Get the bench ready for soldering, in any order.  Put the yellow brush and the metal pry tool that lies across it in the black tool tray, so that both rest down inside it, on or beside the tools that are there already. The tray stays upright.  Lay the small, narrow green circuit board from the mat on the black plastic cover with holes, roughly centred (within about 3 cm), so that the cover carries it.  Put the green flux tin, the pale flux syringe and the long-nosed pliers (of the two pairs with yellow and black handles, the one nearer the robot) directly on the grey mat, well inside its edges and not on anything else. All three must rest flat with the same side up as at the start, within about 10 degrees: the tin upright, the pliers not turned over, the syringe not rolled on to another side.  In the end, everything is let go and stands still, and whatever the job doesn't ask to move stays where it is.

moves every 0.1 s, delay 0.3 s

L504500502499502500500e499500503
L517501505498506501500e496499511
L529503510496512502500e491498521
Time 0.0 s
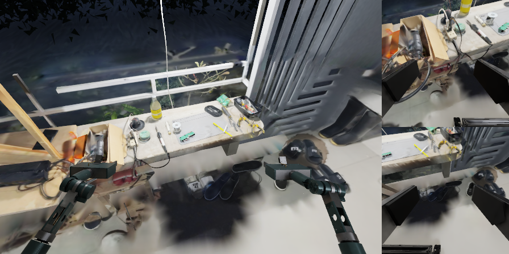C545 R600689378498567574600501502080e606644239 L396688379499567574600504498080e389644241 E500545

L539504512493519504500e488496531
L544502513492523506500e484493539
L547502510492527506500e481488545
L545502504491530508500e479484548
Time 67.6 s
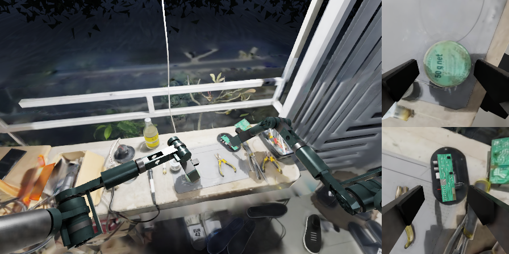C546 R557691406476588541587500550064e600619295 L498698363524596512545500411080e417620298 E500545

L497487499500500500467
L497488499500500500488
L497488499
L498493499
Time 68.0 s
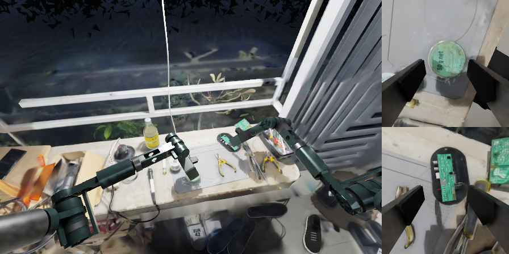C546 R557691406476588541587500550064e600619295 L497693362524596512545500411056e414620298 E500545

L499498500
hold
hold
hold
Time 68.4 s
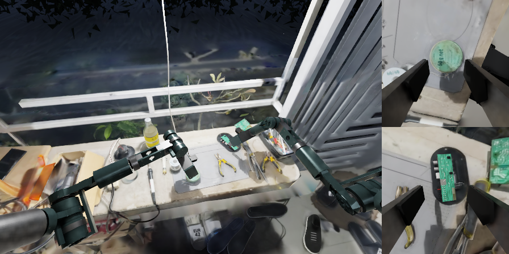C546 R557691406476588541587500550064e600619295 L496690362524596512545500411049e413621298 E500545

Le500500500
L496501500500496501500e500502498
L492503501500491501500e499505495
L490504502500487501500e497507493
L486505502501483501500e497509491
L484505502502480501500e495512488
L481506502502478500500e495512487
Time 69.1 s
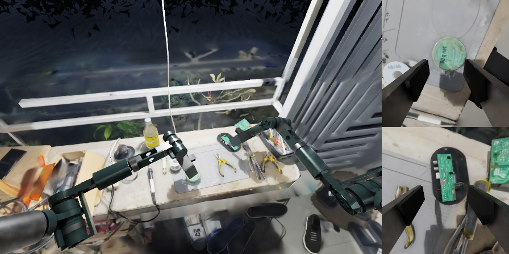C546 R557691406476588541587500550064e600619295 L493691363521597515556501417049e412623296 E500545

L479505502502476500500e495513485
L477504501502474499500e496513484
L477503502504474498500e494513483
L475503501504474499500e494512484
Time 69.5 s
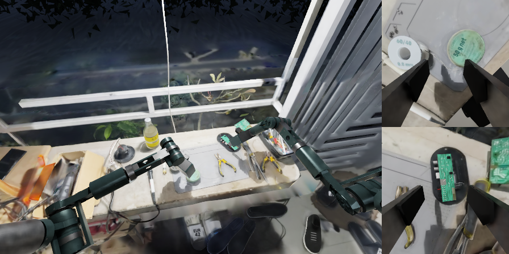C546 R557691406476588541587500550064e600619295 L485693364513596525581504441049e410628291 E500545

L475501500504475498500e495511484
L477500501505477497500e495511484
L478500500505479498500e496509485
L481499499504481498500e497507487
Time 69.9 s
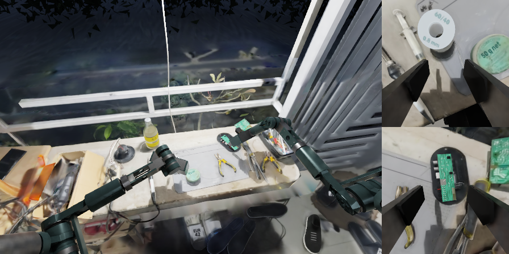C546 R557691406476588541587500550064e600619295 L474693366504594534597504478049e408633284 E500545

L484499499504484498500e497506490
L488499499503489498500e497504492
L494499499502494499500e499502495
L498500500e500500498
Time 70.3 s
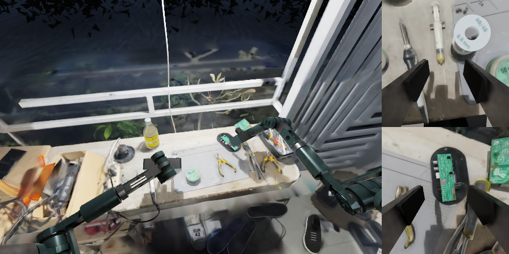C546 R557691406476588541587500550064e600619295 L465693366496591541600501508049e406637279 E500545

hold
hold
hold
hold
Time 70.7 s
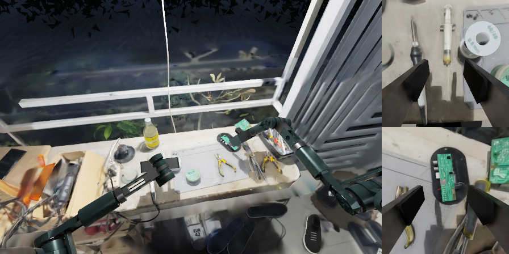C546 R557691406476588541587500550064e600619295 L463693366494590543599500513049e405638278 E500545

L500502501499500500485
L500504502499501500485
L499504503500501500494
L499503503
L500503502e494496507
